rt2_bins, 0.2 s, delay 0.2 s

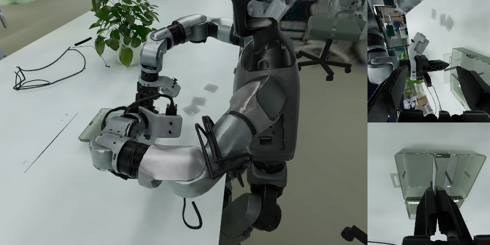R 304 -23 112, 12 6 -99, -5 100 6, 1. L 237 79 196, -2 -93 -37, 5 37 -93, 66. Camera 48 526 563, 19 -73 -65, -97 -25 0

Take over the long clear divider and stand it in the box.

0 130 128 125 124 128 126 255 128 128 128 128 128 128 44
